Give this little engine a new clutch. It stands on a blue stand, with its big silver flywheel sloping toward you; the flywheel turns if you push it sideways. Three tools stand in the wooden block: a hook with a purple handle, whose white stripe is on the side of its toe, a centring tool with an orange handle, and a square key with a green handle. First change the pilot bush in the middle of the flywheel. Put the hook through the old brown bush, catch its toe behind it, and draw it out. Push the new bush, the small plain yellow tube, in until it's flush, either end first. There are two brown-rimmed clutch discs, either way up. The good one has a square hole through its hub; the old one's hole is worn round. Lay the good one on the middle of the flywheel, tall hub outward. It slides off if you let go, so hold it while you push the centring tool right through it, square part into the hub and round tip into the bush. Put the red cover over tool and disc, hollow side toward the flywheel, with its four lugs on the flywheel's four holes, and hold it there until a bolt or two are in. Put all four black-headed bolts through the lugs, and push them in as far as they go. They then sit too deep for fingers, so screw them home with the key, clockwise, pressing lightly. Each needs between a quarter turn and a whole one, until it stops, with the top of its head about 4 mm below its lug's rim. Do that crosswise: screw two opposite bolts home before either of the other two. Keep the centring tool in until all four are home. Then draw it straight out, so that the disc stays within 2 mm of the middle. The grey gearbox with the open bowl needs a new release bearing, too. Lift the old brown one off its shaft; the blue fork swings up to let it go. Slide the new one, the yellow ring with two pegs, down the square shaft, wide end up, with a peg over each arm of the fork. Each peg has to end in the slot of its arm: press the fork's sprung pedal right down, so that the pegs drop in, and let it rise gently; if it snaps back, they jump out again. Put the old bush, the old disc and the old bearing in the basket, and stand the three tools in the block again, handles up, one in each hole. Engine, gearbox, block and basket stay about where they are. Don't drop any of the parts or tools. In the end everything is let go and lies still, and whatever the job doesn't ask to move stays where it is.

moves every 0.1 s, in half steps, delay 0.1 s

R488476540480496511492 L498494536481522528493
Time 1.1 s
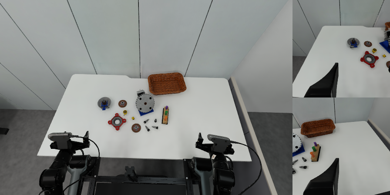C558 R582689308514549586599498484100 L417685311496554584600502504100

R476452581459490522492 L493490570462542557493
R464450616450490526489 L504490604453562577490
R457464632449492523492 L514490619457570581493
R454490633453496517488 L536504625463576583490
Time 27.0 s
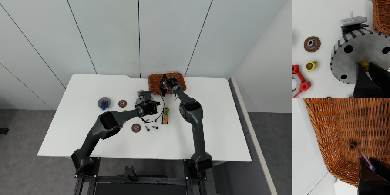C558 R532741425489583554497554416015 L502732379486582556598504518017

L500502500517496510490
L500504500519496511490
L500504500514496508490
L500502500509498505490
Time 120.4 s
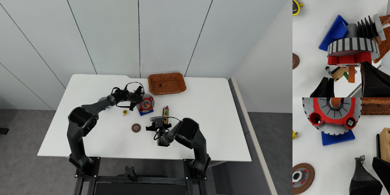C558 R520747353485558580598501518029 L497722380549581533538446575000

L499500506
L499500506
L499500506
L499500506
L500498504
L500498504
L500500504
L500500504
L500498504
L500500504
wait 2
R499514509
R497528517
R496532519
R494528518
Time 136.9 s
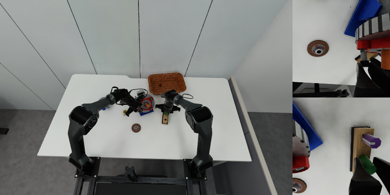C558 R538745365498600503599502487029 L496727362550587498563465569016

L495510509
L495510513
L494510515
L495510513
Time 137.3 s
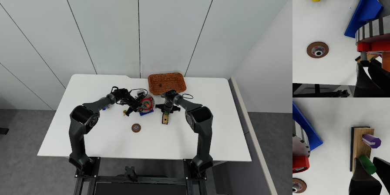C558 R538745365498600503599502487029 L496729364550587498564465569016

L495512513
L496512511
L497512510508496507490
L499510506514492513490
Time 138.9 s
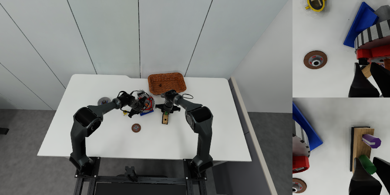C558 R538745365498600503599502487029 L497732365536592515563464569024

L496506502
L497506501
L501502494
L503498488
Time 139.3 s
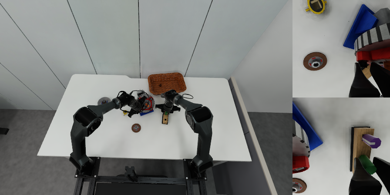C558 R538745365498600503599502487029 L496733366536592515563464569024

L505494487
L509490484
L512484484
L511482485
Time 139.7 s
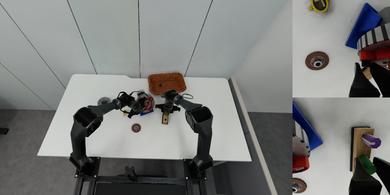C558 R538745365498600503599502487029 L496734364535593515563465569024

L508486491
L506488494
L505490496
L506490494
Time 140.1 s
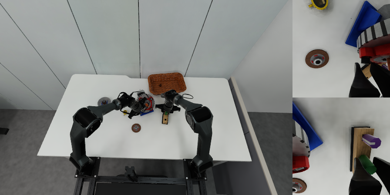C558 R538745365498600503599502487029 L497733364535592515563465569024

L505490496
L505492496
L502496497
L502498497
hold
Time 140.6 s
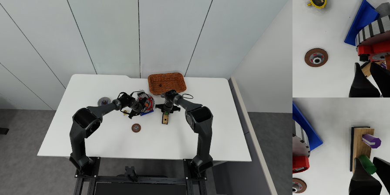C558 R538745365498600503599502487029 L497732363535592515563464569024

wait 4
L500500500500500500476
L499500502500500500476
L499498502500500500490
hold
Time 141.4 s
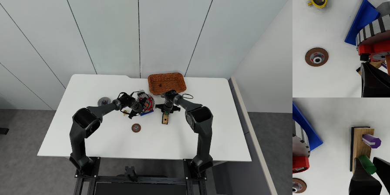C558 R538745365498600503599502487029 L497732363535592515563465569000

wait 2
L500502507
L497504512
L499504513
L495510516
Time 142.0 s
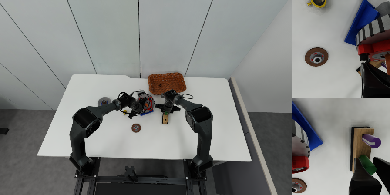C558 R538745365498600503599502487029 L497731364536592516563464569000

L494516515
L493518517
L494518518
L498514515
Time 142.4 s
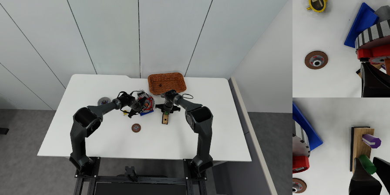C558 R538745365498600503599502487029 L496733365535592515564465569000

L499510509
L500506507
L503506506
L501506505
L501506505
L501504505
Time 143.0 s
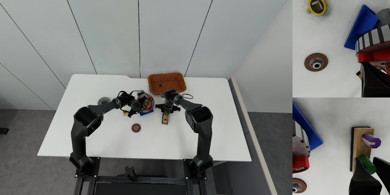C558 R538745365498600503599502487029 L496734366535593515564465569000

L501502505
L501502505
hold
hold
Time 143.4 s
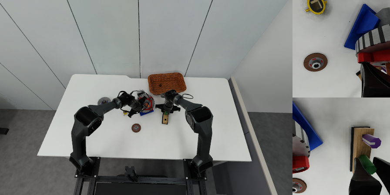C558 R538745365498600503599502487029 L496734366535592515563465569000

hold
R500500500500500500470
R500500500500500500470
R498500499500500500483
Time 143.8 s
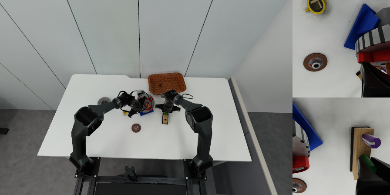C558 R538745365498600503599502487018 L496734366535592515563465569000

R498500499500500500483
R500500500500500500483
R497478498 L497478489
R495458497 L494454475
R497440498 L454436480509508505500
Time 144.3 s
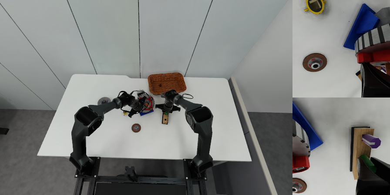C558 R538743365498600503599502487018 L496732367536592516563463568000

R497430498 L412430483516518512500
R486442492505464487490 L375442484523530520500
R474454485512428472490 L352454487529536526500
R464462481516402461490 L345466479530542532500
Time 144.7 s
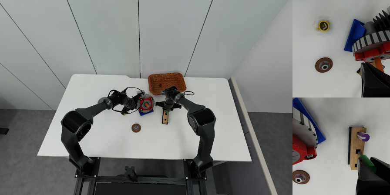C558 R537735364503600506600497501018 L480721366532591524573460555000

R462464482516394456490 L348470474532544533500
R463468480516392454490 L350474463532546537500
R463470480514392453490 L353478453531546539500
R460470481514390453490 L357488439530546543500
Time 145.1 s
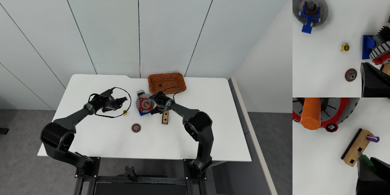C558 R531730361519596521577472557018 L455716363523591535590467528000

R457468482513388454490 L359494431528548547500
R453470482513386454490 L365504418527548553500
R447470483513386454490 L372512411525550556500
R444472481513384454490 L417512435514534539500
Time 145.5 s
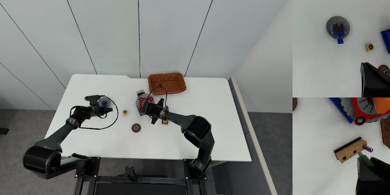C558 R526726357523589540519455587018 L431715352509588546600491498000

R442474480512384456490 L463508464506520522500
R441476482514384457490 L492502486501506505500
R439478481514384457490 L499500490
R440482483514386457490 L500502488
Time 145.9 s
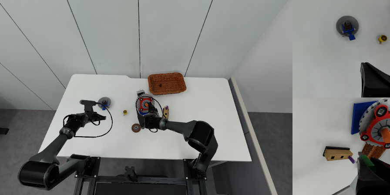C558 R518723355511582556452454575018 L426716349505587549599500490000

R439484485515386458490 L501504487
R444486493517390459490 L500504488
R448488497518392457490 L501504491
R454490503520396458490 L501504494
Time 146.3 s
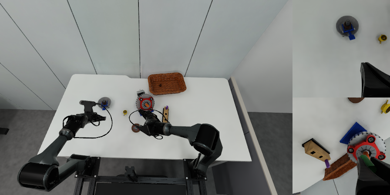C558 R508721354490578562409467527018 L426716348505587549599500490000

R462492510524400459490 L500504496
R467504520518434473490
R468518527510466487490
R476520525502490497490
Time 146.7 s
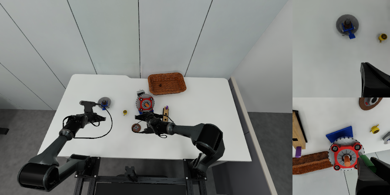C558 R502721357476575562403483484018 L426716347505588548599500490000

R483520520
R490514517
R491512516
R493508512
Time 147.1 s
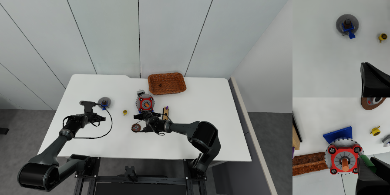C558 R501724360476575561403484483018 L426716347505588548599500490000

R493504508
R494500506
R494500506
R494500506
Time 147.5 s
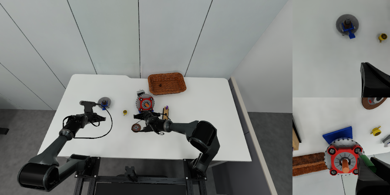C558 R500725360476575562403483482018 L426716347505588548599500490000

R495502504
R496502502
hold
hold
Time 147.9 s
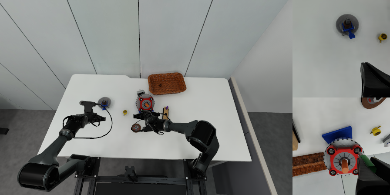C558 R500725361476575562403483483018 L426716347505588548599500490000

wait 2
R501502505502500497490
R504506509
R501508510
R501508510
R498508508
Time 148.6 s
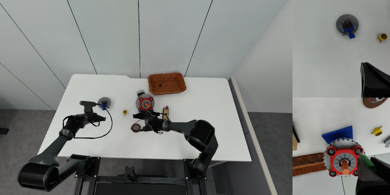C558 R500726362477575562403484482018 L426716347505588548599500490000

R498506508
R498506511
R498508511
R498510511
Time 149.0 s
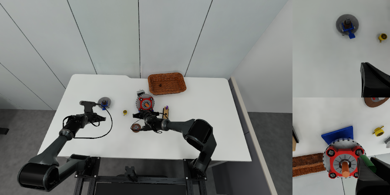C558 R499727363477575562403485483018 L426716347505588548599500490000

R497510510
R496506507492524521490
R498502503484548544490
R499500502476568560490
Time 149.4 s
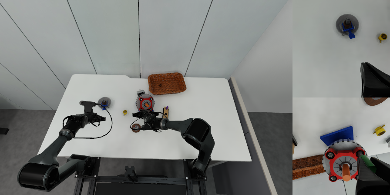C558 R499729364476575562403475494018 L426716347505588548599500490000

R502500501475574566490
R503500502474576568490
R502500501474576568490
R502500501473576565490
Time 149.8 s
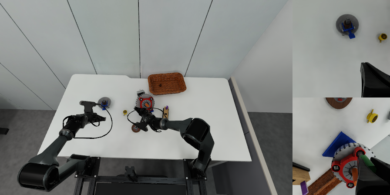C558 R499730364474575561426444538018 L426716347505588548599500490000

R502500501473576565490
R502500501472578567490
R503498499472578567490
R503498499472578567490
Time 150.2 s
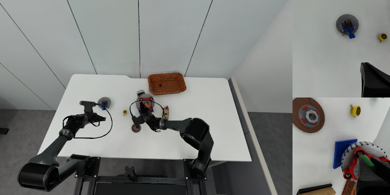C558 R498730363472575561473434570018 L426716347505588548599500490000

R504498500472578567490
R503498502472578567490
R503498502472580567490
R505498503474580568490
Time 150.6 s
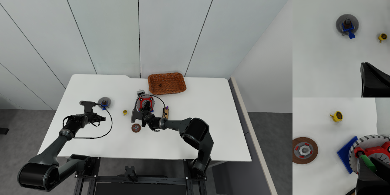C558 R498731363471574561529446579018 L426716347505588548599500490000

R506498501473580570490
R504498500473578570490
R504496500471576569490
R503496499471576569490
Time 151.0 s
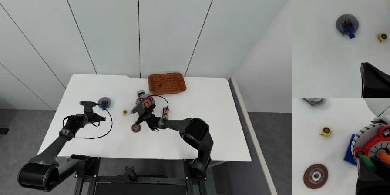C558 R497731363471572563576477561018 L426716347505588548599500490000

R503496499471576569490
R501496498471576569490
R501496498471576569490
R501496498481552549490
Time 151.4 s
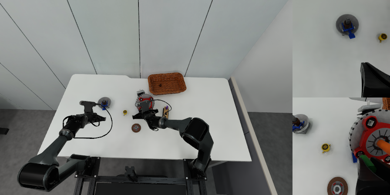C558 R496730363472571565596516524018 L426716347505588548599500490000

R501496498489528526490
R501496498496510511490
R501496498
R501496498
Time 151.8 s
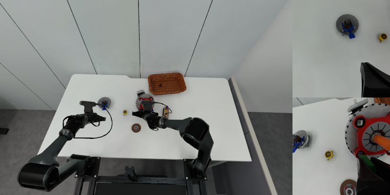C558 R495730363472570565596527512018 L426716347505588548599500490000

R504496498
R504496498
R503496499
R501496498
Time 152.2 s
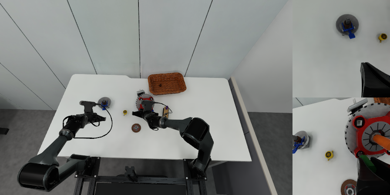C558 R496730363472570565595528511018 L426716347505588548599500490000

hold
hold
hold
R503498499497506505490
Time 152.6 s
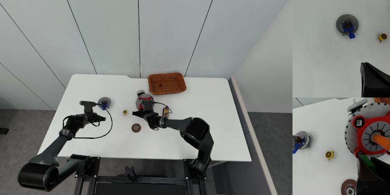C558 R496730363471571565595529511018 L426716347505588548599500490000

R502496501492514509490
R502496501489518515490
R502496501488522516490
R500500500500500500490
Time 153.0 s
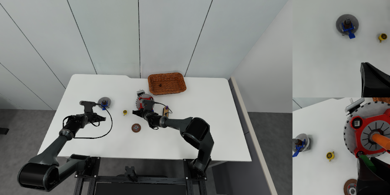C558 R495730363472572564594534503018 L426716347505588548599500490000

R500500500500500500490
hold
hold
R502498497503490490490
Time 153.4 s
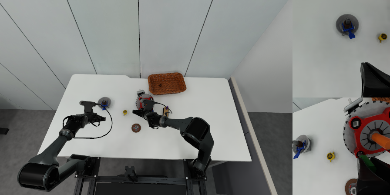C558 R495730363472572564594534503018 L426716347505588548599500490000

R502496492508480479490
R508482479507482481490
R515466467506488485490
R524458470513464470490
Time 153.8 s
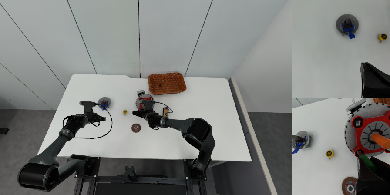C558 R497726361471572564595529510018 L426716347505588548599500490000

R533456480522438450490
R538458490530418434490
R540462495534410427490
R542468504537408422490
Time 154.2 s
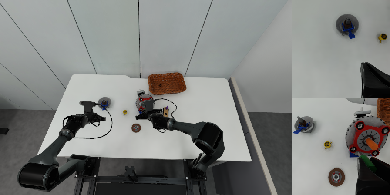C558 R503718357469572562588498547018 L426716347505588548599500490000

R539474509538406420490
R536478519540404417490
R533482526542402413490
R533488535545402411490
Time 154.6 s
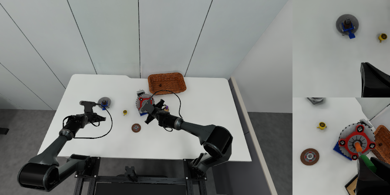C558 R511714360469574560542454578018 L426716347505588548599500490000

R533492543546402409490
R530498552547402407490
R527500557547402405490
R511514553531432435490
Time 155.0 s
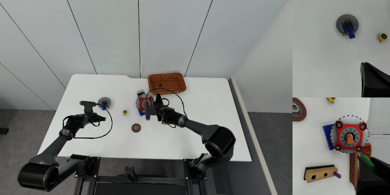C558 R519712368473573562471432567018 L426716347505588548599500490000

R492530549517464463490
R483532537505486487490
R484526528502494497490
R487520522
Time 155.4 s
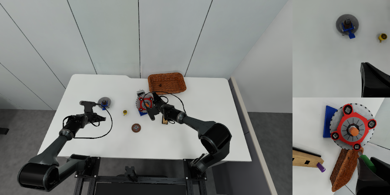C558 R519715374474573563452433557018 L426716347505588548599500490000

R488520521
R489516515
R491512511
R493510508
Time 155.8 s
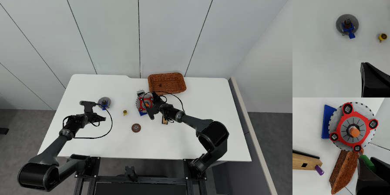C558 R518716375474573564452433557018 L426716347505588548599500490000

R493510508
R493510508
R493510508
R494508506
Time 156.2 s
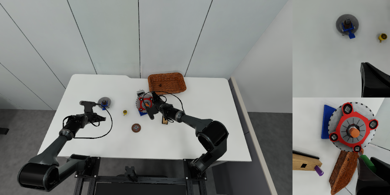C558 R518717376474573563452433557018 L426716347505588548599500490000

R496504502
hold
hold
hold
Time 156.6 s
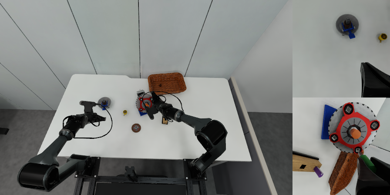C558 R518718376474573563451433556018 L426716347505588548599500490000

R499504502501498498490
R499508502
R499510506
R497512510
R498512511
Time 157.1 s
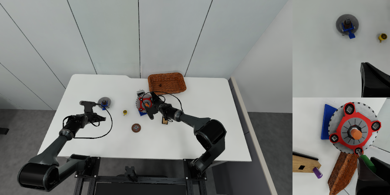C558 R517719377473573563450434556018 L426716347505588548599500490000

R496510511
R497508510
R497508510
R499506506492522521490
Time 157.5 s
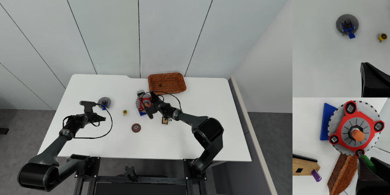C558 R516721379473573563450434556018 L426716347505588548599500490000

R501504503482546543490
R502500501475562559490
R500500500473568565490
R500502500472570567490
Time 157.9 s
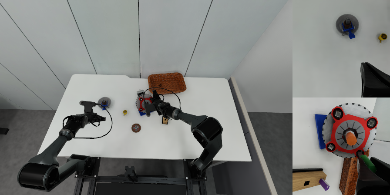C558 R516721379471572563486432572018 L426716347505588548599500490000

R502502501472572567490
R502502501472570567490
R503500502472572567490
R503500502472572567490
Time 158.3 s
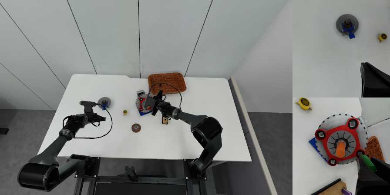C558 R515722378470571564539448576018 L426716347505588548599500490000

R502500501470572566490
R502500501469572568490
R502500501472570567490
R503496495482546543490
